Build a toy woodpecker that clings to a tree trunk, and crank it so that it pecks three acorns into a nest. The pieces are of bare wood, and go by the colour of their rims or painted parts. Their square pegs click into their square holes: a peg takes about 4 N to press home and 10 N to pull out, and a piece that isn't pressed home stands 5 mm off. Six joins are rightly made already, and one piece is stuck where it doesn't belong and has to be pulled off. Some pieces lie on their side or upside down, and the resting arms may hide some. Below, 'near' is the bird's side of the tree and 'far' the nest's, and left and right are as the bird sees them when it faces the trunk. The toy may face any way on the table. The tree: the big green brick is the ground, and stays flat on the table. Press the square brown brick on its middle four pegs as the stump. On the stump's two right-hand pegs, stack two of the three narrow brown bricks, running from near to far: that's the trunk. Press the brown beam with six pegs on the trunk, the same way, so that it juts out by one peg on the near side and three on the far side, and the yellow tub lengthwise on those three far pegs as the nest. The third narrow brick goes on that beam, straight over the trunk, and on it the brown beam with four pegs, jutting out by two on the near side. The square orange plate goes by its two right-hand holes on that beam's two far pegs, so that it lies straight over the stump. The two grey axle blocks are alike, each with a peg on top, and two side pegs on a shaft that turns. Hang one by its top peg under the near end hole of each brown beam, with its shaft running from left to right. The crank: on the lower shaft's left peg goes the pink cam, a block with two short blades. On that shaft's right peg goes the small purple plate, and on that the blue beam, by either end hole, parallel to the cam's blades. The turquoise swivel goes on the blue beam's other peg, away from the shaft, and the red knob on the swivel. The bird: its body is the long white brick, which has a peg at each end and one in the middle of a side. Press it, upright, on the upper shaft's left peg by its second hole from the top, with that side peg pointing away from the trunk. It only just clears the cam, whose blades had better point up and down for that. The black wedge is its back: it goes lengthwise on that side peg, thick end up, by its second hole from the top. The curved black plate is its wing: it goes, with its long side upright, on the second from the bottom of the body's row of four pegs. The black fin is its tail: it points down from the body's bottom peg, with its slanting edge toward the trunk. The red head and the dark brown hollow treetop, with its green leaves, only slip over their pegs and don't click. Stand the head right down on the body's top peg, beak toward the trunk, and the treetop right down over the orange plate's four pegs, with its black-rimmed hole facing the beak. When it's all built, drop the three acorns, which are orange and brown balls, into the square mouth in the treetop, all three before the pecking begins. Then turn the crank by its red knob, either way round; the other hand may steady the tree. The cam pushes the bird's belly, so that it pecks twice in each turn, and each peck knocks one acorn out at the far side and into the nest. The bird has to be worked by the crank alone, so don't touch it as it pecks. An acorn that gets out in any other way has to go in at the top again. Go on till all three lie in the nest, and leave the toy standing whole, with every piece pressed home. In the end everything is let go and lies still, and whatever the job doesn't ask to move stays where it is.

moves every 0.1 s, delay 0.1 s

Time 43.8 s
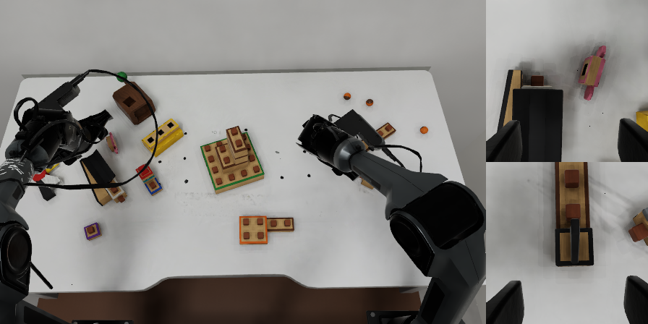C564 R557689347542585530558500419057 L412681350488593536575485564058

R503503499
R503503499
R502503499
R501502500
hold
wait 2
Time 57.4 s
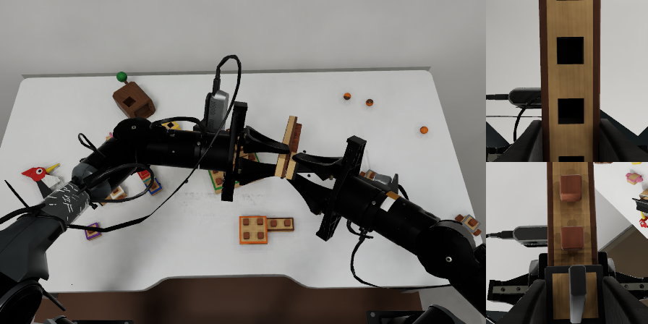C564 R522624308428530563485582444030 L519628313599516496515418556031

R504498501502501499490 L483507524500492507490
R505497502 L481509526499494510490
R505497502 L481509526499494509490
R505498502503502499490 L481507528503488505490
R504498502503501499490 L480506530508483501490
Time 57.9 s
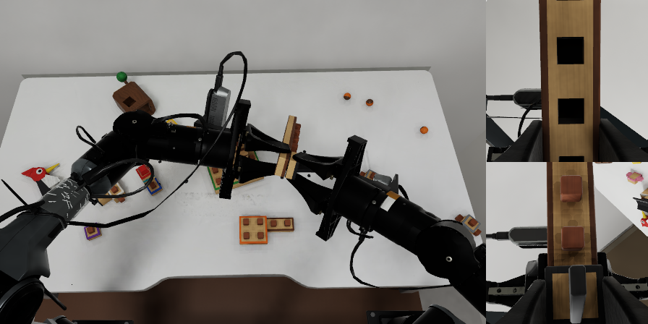C564 R522624308428529563483581444030 L519628313598520494520419555031

R504498502503501499490 L480507529502484499490
R505498502503501499490 L481507528495486497490
R505498502 L483506527498492498490
R505498502 L484505525504497499490
R505499502 L483507526503494502490
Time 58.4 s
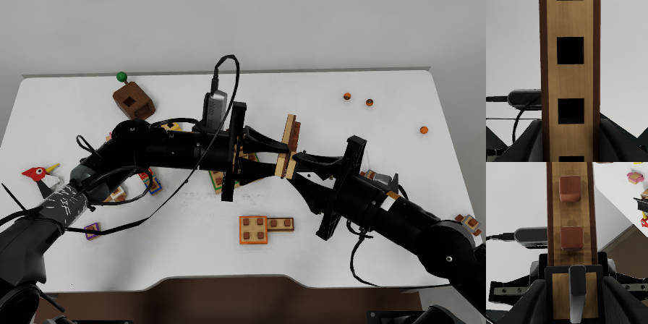C564 R522624308428529563484582445030 L519627313599515497514418555031

R505499502 L482508527500490506490
R505499502 L481508527500489506490
R505498502 L482507528501489505490
R505498502 L482507527501489505490
R505498502 L482507527501489504490
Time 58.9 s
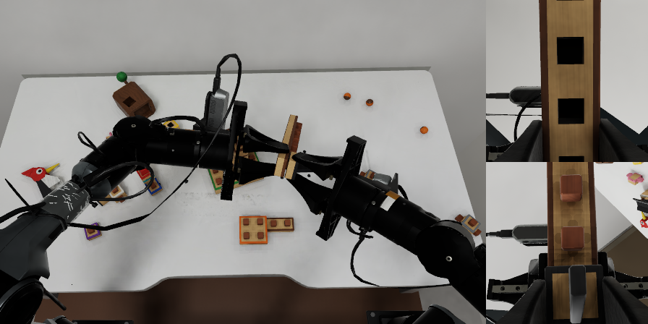C564 R522624308428529563485582445030 L519628313599515495516418555031

R505498502 L482507527501489504490
R505498502 L482507527501489504490
R505498502 L482507527501489504490
R505498502 L482507527501489504490
R506497502502502500490 L480509529500490508490
R508496503502503500490 L477511531499492512490
R508496503502503500490 L476509534504486509490
R507496503503503499490 L476508536509480504490
R503496499 L483507526510483502490
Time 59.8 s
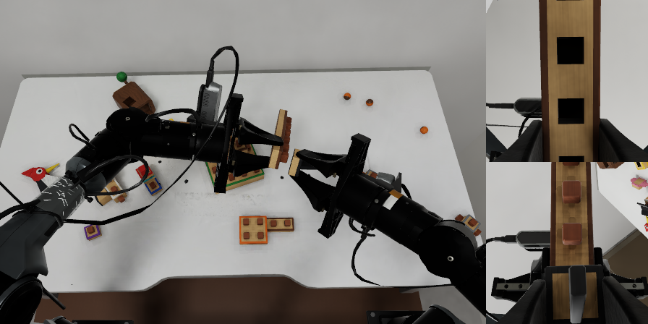C564 R524624309430528565483583446030 L515629320597523504517419556031

R502499501 L493499503501495496490
R502499502 L499493491491503491490
R501498502 L501492486497510492490
R501498501 L502493485505516495490
L500497488506511500490
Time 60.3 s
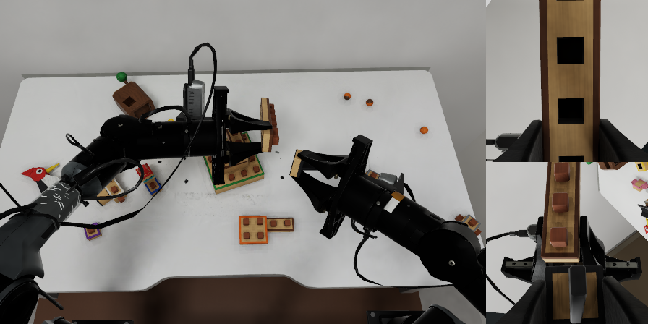C564 R524623309430528566484583447030 L513631325597518514507419558031

L498497491502504503490
L496498492500501504490
L497497493501501503490
L498495491502503501490
L499494490502504500490
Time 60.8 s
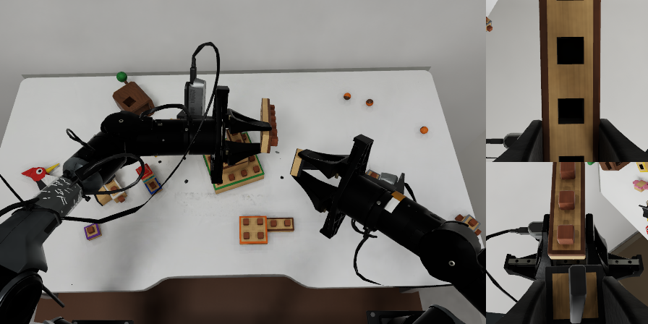C564 R524623309430528566484583447030 L513632326597521512510419557031

L499494489502504500490
L499494490502504500490
L499495490502504500490
L500497492501503500490
L500498495
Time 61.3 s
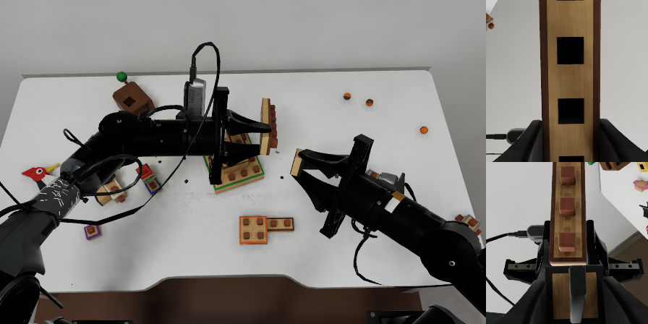C564 R524623309430528566483583447030 L513631324597521510512418556031

hold
hold
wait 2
R506512509498502495490 L490510507504502504490
R511524517496504490490 L481519514508504508490
R513529519495504487490 L477522517510505510490
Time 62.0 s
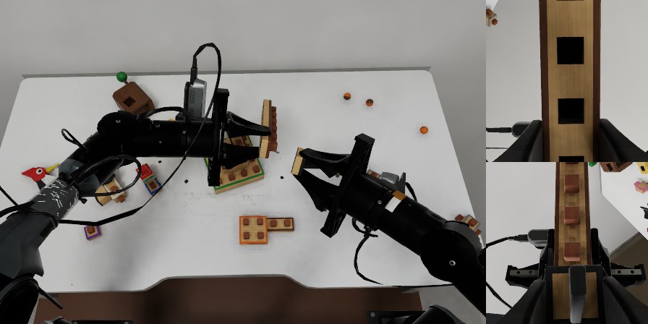C564 R525623310432528567483584448030 L512631323597522508514417554031

R513536520493503484490 L475526521511505512490
R513541522491503482490 L474527521512506513490
R512537519492502484490 L478523518511506511490
R513537520491502484490 L477524518511507511490
R515539521490502482490 L475524519512507512490
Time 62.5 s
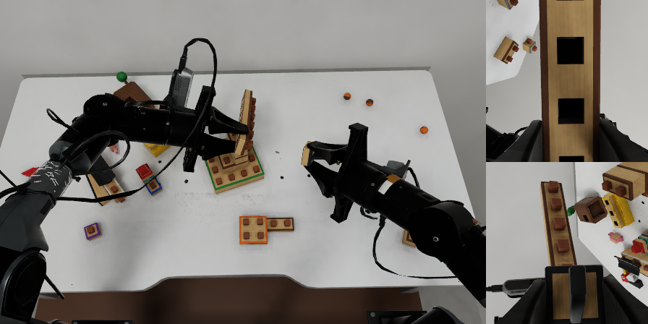C564 R531635319443545569497582443030 L502639330593536504531414540031

R512532517491501485490 L479520516510506510490
R514535518490501484490 L478521517511507511490
R515538520490501482490 L477522519512508512490
R513532515491501486490 L481519515510506510490
R515534516490500484490 L479520516511507511490
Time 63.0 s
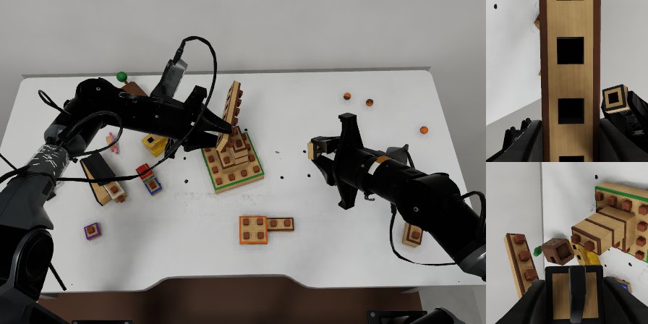C564 R536645327456562565512576436030 L494646336587549501548415523031

R516536518489500483490 L477522518512508512490
R513530514490500485490 L481518515510506509490
R515533515490500484490 L480519516511506511490
R517536517489500482490 L477521518512507512490
R514530513491500486490 L482517515510506510490
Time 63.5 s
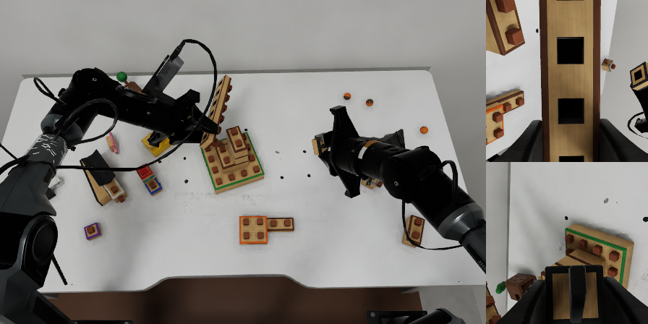C564 R540654334468573560525568431030 L487652340580560501559420508031

R516532513490499484490 L480519515510507511490
R518535516490499482490 L477521517511508512490
R515529512491500485490 L481516515509506509490
R517532513491500484490 L479518516510507511490
R519534515490500482490 L477520518511508512490
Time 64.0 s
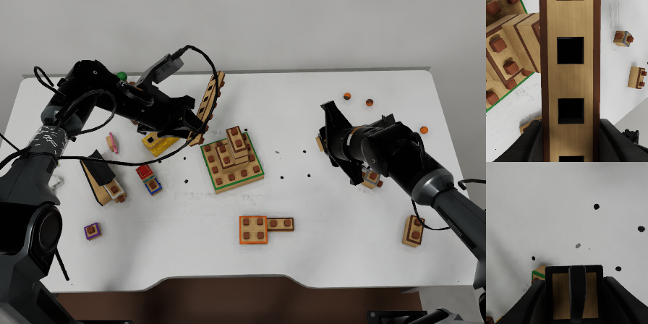C564 R546665342485584553540554426030 L479658345570572502571431488031

R516529511491500485490 L481517515509507510490
R518531511491500483490 L480519516509508511490
R519534513491500482490 L477520518510509512490
R516529510492500485490 L481517515508507509490
R517532511491499484490 L479519516508509510490
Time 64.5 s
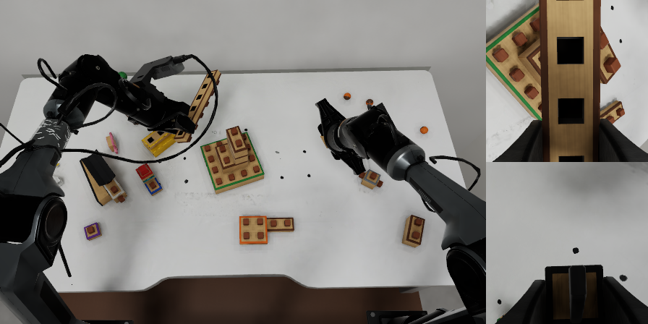C564 R551675349503589546550539423030 L472664350559581503578445471031

R519534513491499482490 L477520518509510512490
R516530510492500484490 L480517516508508510490
R518533510492500483490 L478519517509509511490
R518535512492500482490 L476522519510510512490
R515529508493500485490 L479518517509508510490
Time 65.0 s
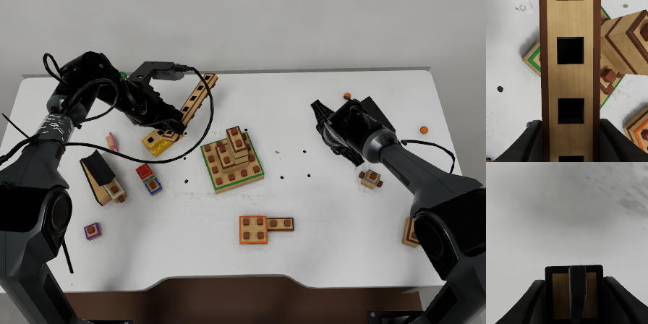C564 R555685357519589541558524422030 L465670354547588504580459455031

R515529506493500485490 L476522520510508511490
R515530505493500485490 L473524523512509513490
R513532504493499485490 L469529527513511515490
R512531502492499486490 L467532528513512516490
R509522498494500490490 L476525521510508511490
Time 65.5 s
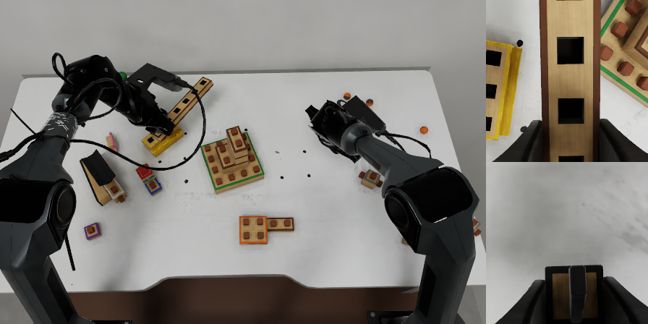C564 R559696362533587537563509423030 L456678360533594509577479439031

R508518496495501493490 L479523519509507510490
R507517495497501495490 L481522516507507508490
R506516494497501496490 L483523514506506508490
R505512494497501497490 L485524511505505507490
R504510494497501497490 L488522509504504506490
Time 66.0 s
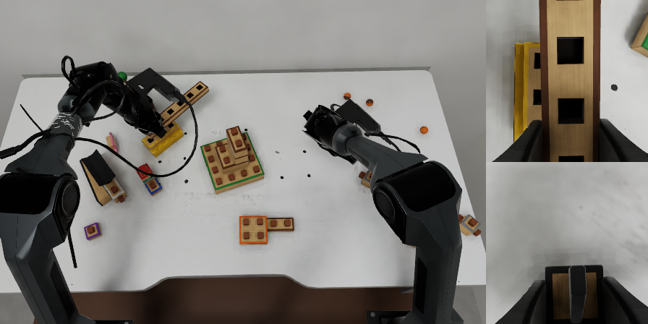C564 R560701363538586535563504423030 L450686365523596515570494429031

R504509493497501497490 L489520508504503505490
R504508493497501498490 L491518507503503504490
R504507493497500498490 L492517506502501503490
R504507493497500498490 L494516505
R504507494497501498490 L494516504
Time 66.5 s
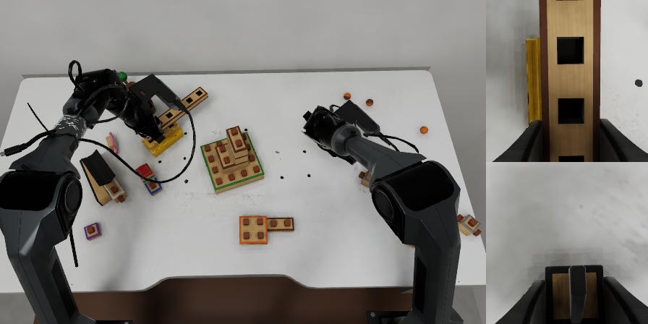C564 R560702363538586535563503423030 L447691367519597517567499426031

R504506495497501498490 L495516504
R503503496 L495514504
R503501497 L495511504
R502500498 L495508503
L495507503
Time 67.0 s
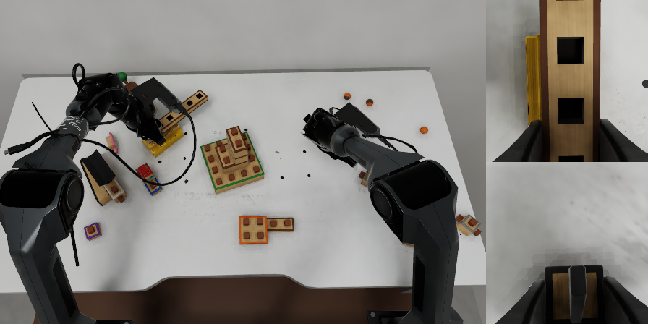C564 R561704361540586533563500422030 L447694367519597517567500426031

L495507503
L495506503
L497506503
L498504502
L499502501
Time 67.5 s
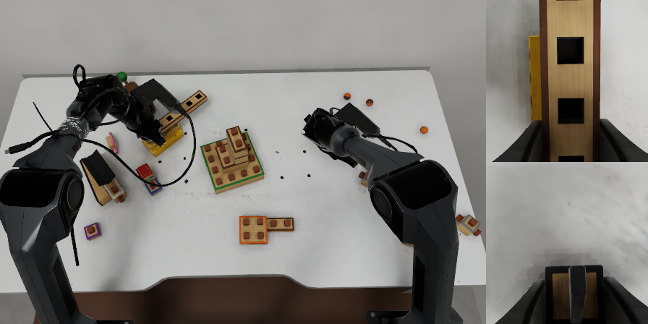C564 R561703361540586532563500422030 L446695367518597517568501426031

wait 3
R499503500 L498500500
R499506500 L496500500
R499507500 L496500501
R498508500 L497501500
R498509501 L499502500
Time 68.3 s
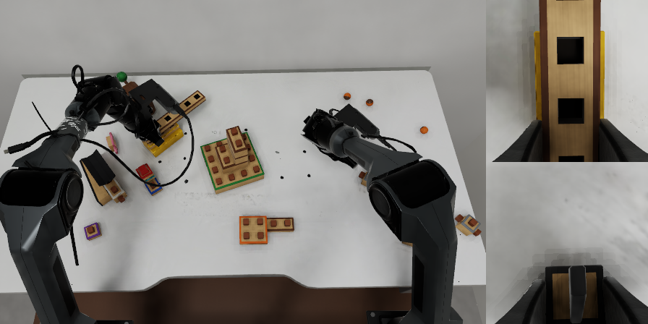C564 R561705361541586531563499422030 L445696368518597518568501426031

R497508502 L500502500
R497505503
R497502504502499502490
R497501504502499502490
R497501503
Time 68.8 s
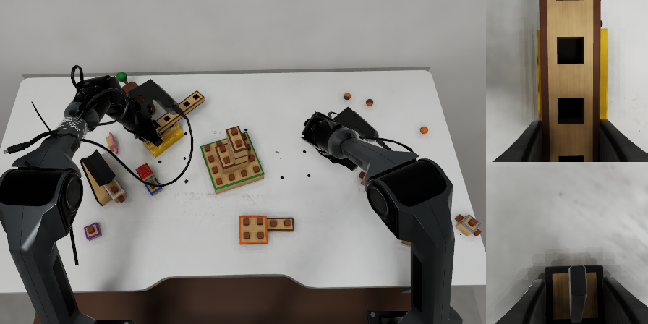C564 R562707360541586530562498422030 L445696368518597518568501426031

R497501503
R498501502
R498500502
R498500502
R498500501
R498500501
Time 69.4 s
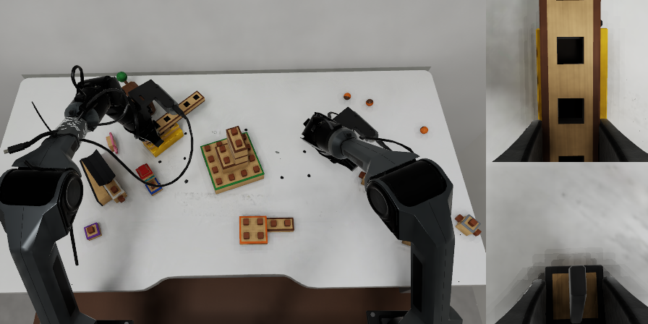C564 R561707360541586531562499422030 L445696368518597518568501426031

R498500501
R498500501500499501516
R499500501500499501516
R499500501500500500513
R501500499
R503499497
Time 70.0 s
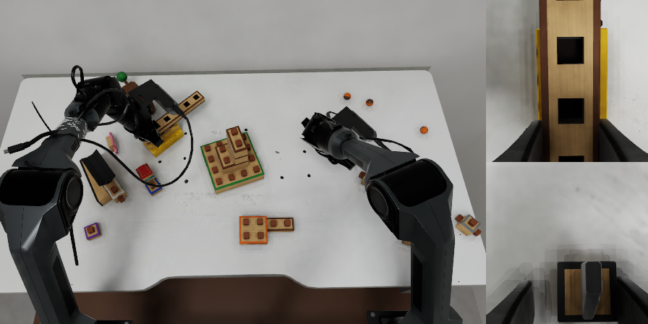C564 R560707362538586533564502423045 L445696368518597518568501426031

R504499498
R503499498 L502499500
R502499499 L503497499
L502498499
L502500499
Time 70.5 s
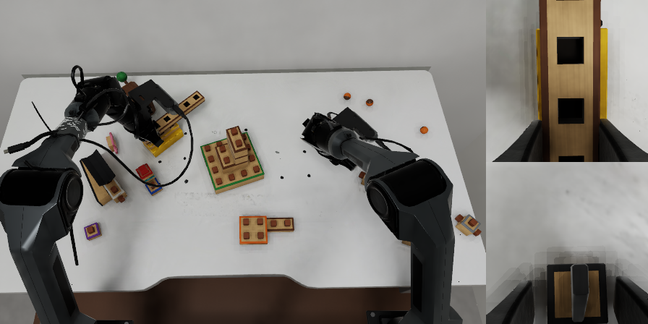C564 R561707361540586532563500422045 L445696368518597518568501426031

L502500499
L502499500
L502498500
L502498500
L502498500
L502498500
L502498500
L502498500
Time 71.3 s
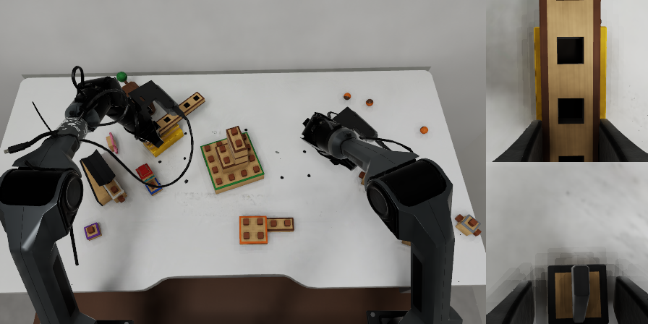C564 R561707361540586532563500422045 L445697367518597517568501426031

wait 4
L500500500
L501502500
L501504500499500500490
L501505500
L501505499
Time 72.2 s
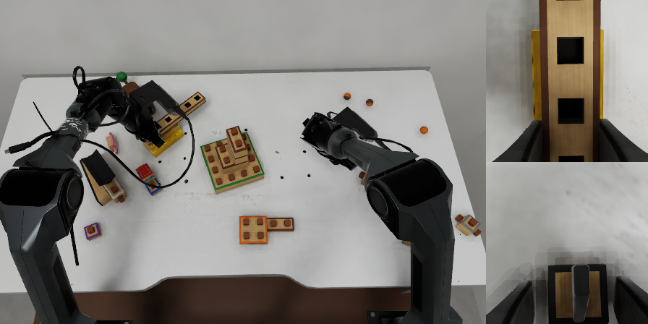C564 R561707361540586532563500422045 L446697367518597517568501426031

L500505499
L500506501
L500507502
L500507502
L500506502
L500506501
L500505501
L500503501
hold
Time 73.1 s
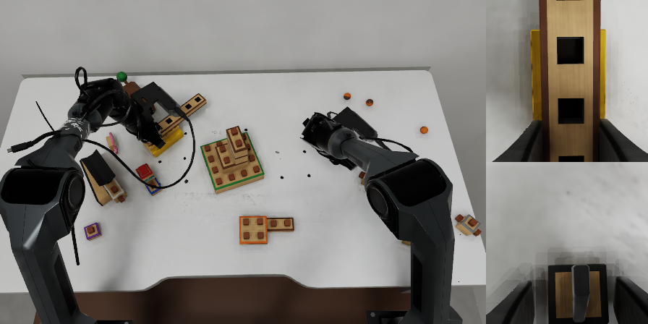C564 R561707361540586532563500422045 L446698367518597517568500426031

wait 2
L498514492496501501490
L497527484492501502490
L497527484492501502490
L495538477488502503490
L494550469484503504490
L494550469484503504490
L493557470484502503490
L492563472484502503490
